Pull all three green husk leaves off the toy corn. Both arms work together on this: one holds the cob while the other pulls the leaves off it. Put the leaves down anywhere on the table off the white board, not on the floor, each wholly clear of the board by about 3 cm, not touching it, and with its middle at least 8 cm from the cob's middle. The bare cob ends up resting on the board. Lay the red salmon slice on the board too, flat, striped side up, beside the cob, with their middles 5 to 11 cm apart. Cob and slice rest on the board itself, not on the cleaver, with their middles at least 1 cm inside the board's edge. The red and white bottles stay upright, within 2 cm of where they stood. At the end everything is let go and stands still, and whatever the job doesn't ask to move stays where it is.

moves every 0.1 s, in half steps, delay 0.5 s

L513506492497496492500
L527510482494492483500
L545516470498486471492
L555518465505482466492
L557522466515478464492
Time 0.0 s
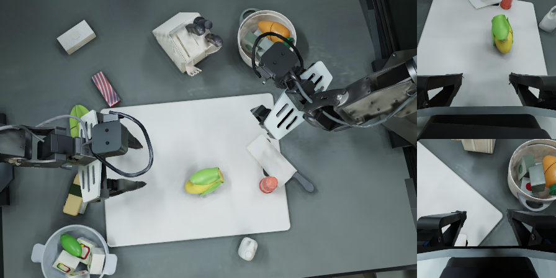C579 R526698311457582536432497426064 L470694278571571500487513598063

L559518468521476463500
L557510472523478465500
L552504477525480467500
L534496487517486480500
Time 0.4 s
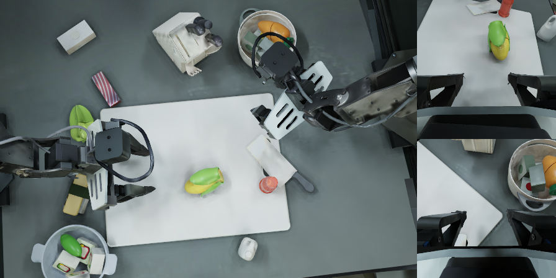C579 R526698311457582536432497426064 L475697275578563503483516597058

L519490495508492489500
L512488500501496494500
L510490499
L510488501
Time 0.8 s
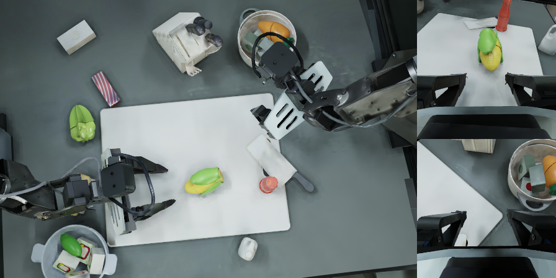C579 R526698311457582536432497426064 L483702269587545520474508596052

L510488499
L506490499
L506492501
L502494500
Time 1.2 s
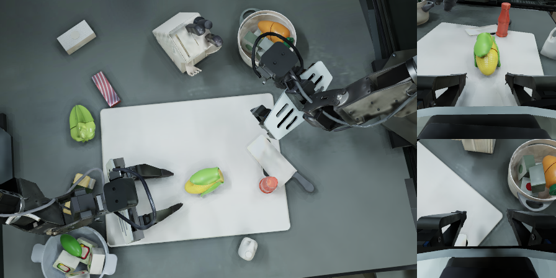C579 R526698311457582536432497426064 L485702268588539526470503595052

L502496500
L502496500
L502496500
hold
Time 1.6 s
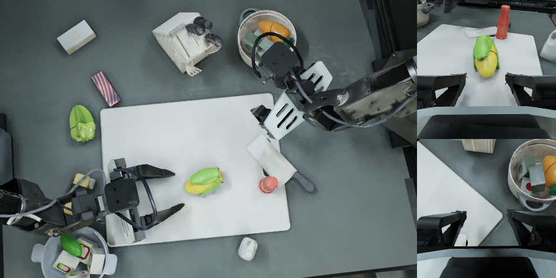C579 R526698311457582536432497426064 L485701268589538526470504595052

L514504504
L527508508
L532518515498500500500
L532526515
L524526514500500502493
L517522510500500502493
L507518505
L503512505
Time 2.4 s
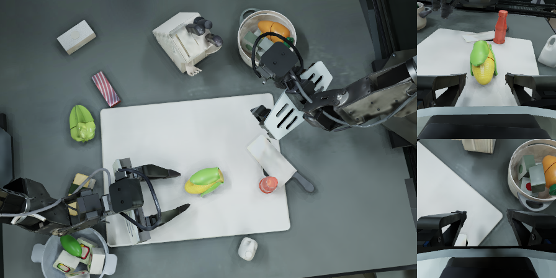C579 R526698311457582536432497426064 L490701268590536525471505596052

L499512504
L497512504
L497512504
L497512506
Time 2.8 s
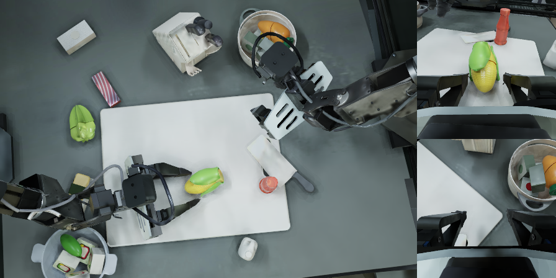C579 R526698311457582536432497426064 L493703269590536525472505596046

L499508504
L499506504
L498504502
hold
hold
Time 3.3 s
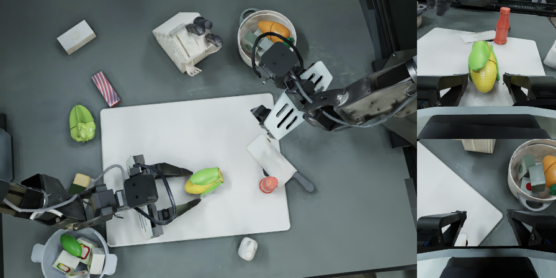C579 R526698311457582536432497426064 L493703269590536525472505596046

hold
L500500498500500500460
L500500498500500500460
L498500500500500500468
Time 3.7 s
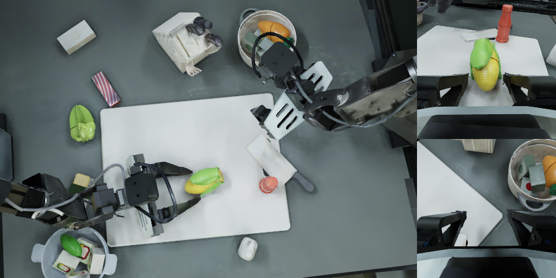C579 R526698311457582536432497426064 L493704270589537525471505596046

L500500500500500500470
L498500498500500500470
L498500498500500500470
R493480495491508509500 L500482500492498497490
R489462490482516516500 L500466500484496496490
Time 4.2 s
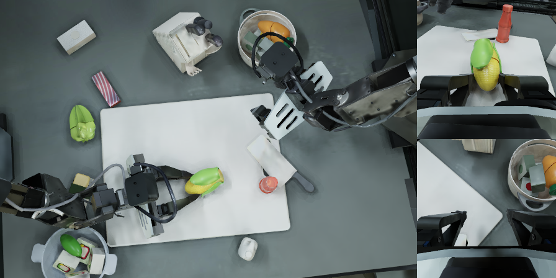C579 R526698311457582536432497426064 L493704270589537525471505596031

R480436483472524524500 L497450504463492489490
R473422480466530527500 L493442509450490483490
R467424477460534527500 L487448518435486477490
R467432475456536524500 L485454520425482475490
R467444473455540518500 L483462520419482472490
R468454471454542514500 L481462518419484470490
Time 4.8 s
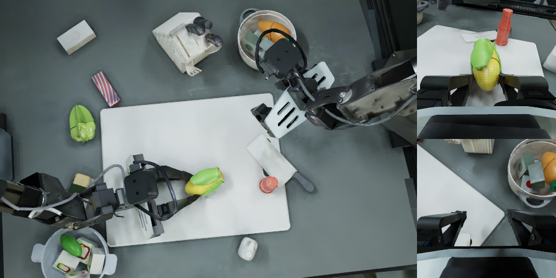C579 R525695310455583533427487433064 L494701269590537523469517594031

R467460473452542511500 L481462520419484470490
R467460473450544509500 L483462522419482470490
R468462471451544507500 L481464520421484473490
R468464471451544507500 L481466518421484473490
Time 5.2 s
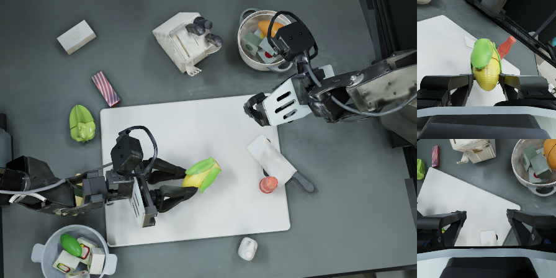C579 R522686306451583525419466453064 L492695272592534518464557574031

R468466471453540505500 L483470518433486476490
R467466473453540505500 L484474514444488480490
R465464473455536504500 L488486510471492488490
R465464473457534504500 L491492507491496495490
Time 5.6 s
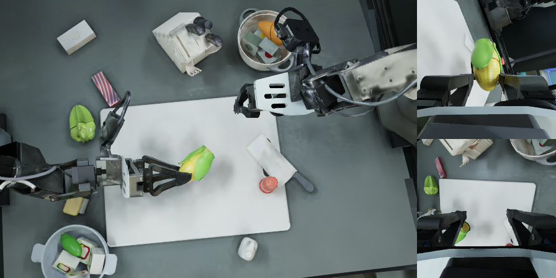C579 R517680300452587512412452494064 L489690275596524514473594520030

R464468471461530503492 L493498505
R462472466464526501492 L492504503
R455482463470518500482 L492502503
R451490461474514498486 L494504501
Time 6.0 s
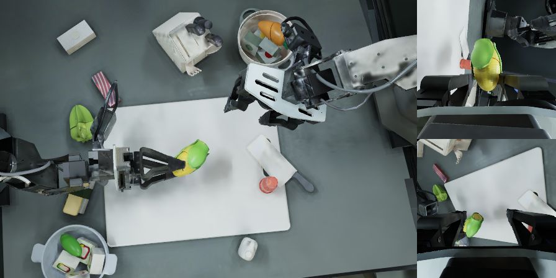C579 R514677296452588501415454525064 L488686277597518514485597484030

R450494465484510500492 L496502501
R454496467492504503500
R469492475
R482488483
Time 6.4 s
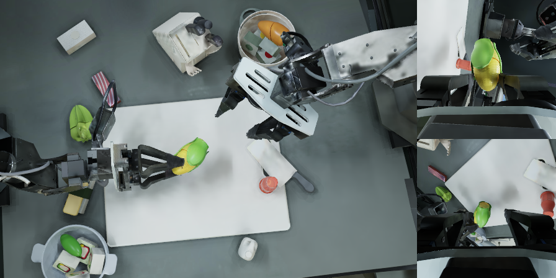C579 R508674289453587488422465552050 L487686277598517515486597481030

R489484490
R491484491
R491486491
R491484491
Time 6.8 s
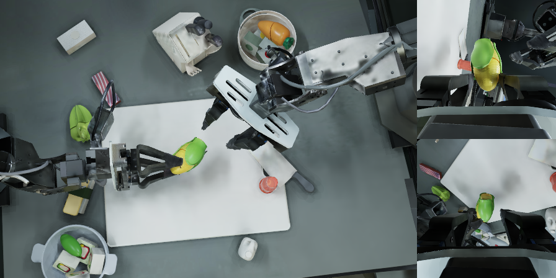C579 R502676285454587485424470558042 L487686278597517515486597481030

R493488493
R497492495
R498496498
hold
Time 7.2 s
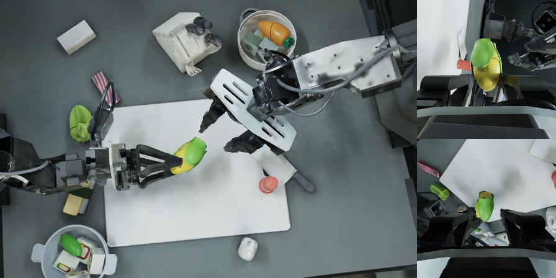C579 R501676285454587485424470558042 L487686278597517515486597481030

hold
hold
hold
R491508495
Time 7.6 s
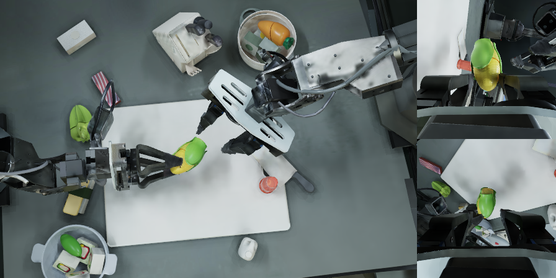C579 R500674284452587484424469558042 L487686278597517515486597481030

R483516490497500504500
R476528484495500505500
R472534482495498505500
R476540484
R479538489498498502500
R483530492
R485524494
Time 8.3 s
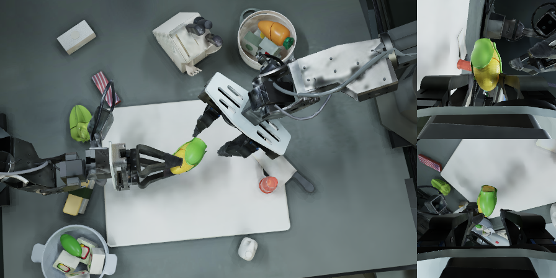C579 R497676282450585483425468558042 L487686278597517515486597481030

R490522497
R490518497
R494510497
R498506498
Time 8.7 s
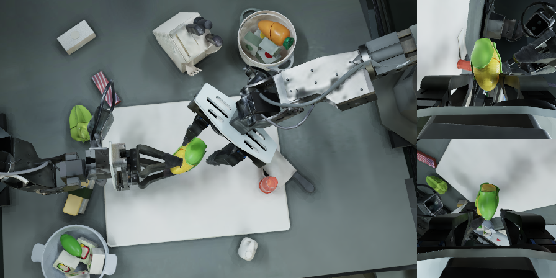C579 R493682279449584481426468559042 L487686278597517515486597481030

hold
hold
hold
R502502500500498500494
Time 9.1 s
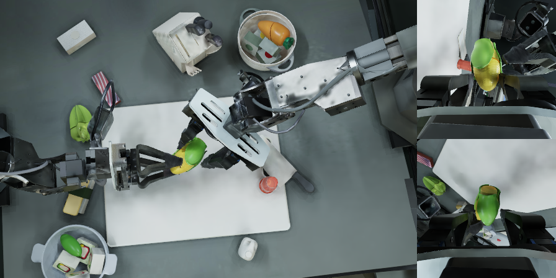C579 R491685279448584481426468559042 L487686278597517515486597481030

R502502500500500498494
R500500502500500500488
R502502502500500500488
R499500504500502500488
R499500504500502500488
R499500504500502500494
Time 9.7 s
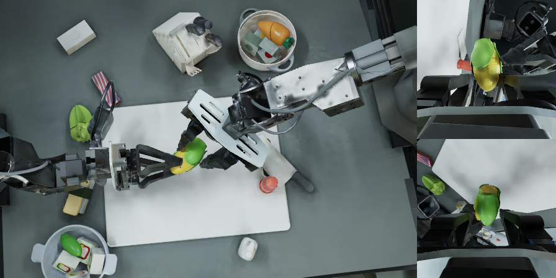C579 R491685279449583481425468558039 L487686278597517515486597481030

R499500504500500500494
R502494502500500500494
R505488505500500500504
R511476506
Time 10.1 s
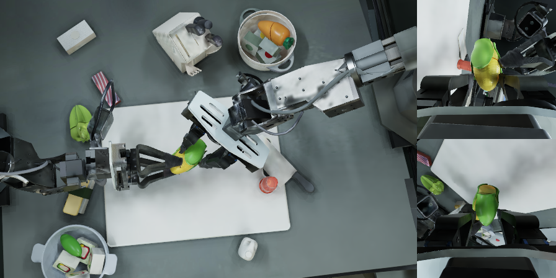C579 R492685278449584481425468558032 L487686278597517515486597481030

R517462508
R521456509
R521456509
R515470508
R509484505
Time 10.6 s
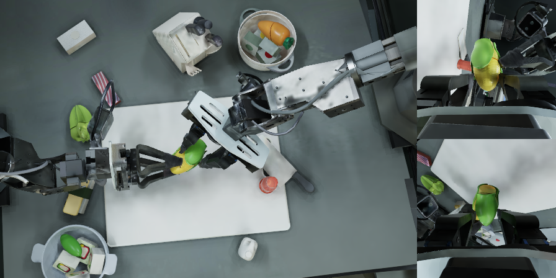C579 R492684278449584480425468558032 L487686278597517515486597481030

R506494503
R506496503
R504494503
R504496503
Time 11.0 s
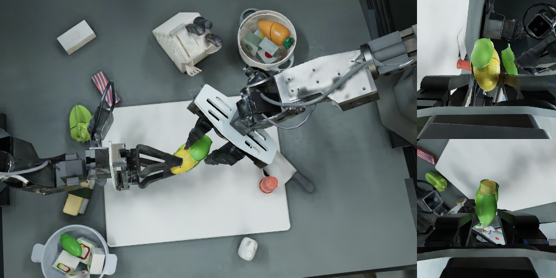C579 R494679279449584480425467557032 L487686278597517515486597481030

hold
hold
hold
hold
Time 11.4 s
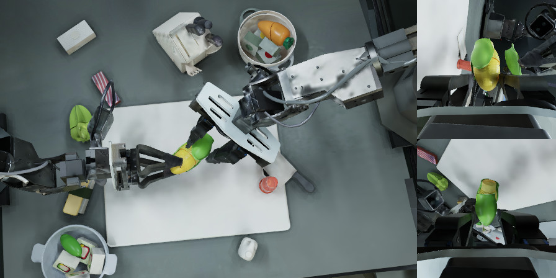C579 R495677279449584480425467558032 L487686278597517515486597481030

R530512502505500491500 L500500500502500502490
R560522504508498483500 L498502500506502503490
R594536505514494472500 L500498500521504509490
R617544500517492466500 L500498500534506515490
R633550501518490460500 L500496500553508526490
R639554503520490458500 L500498502566508532490
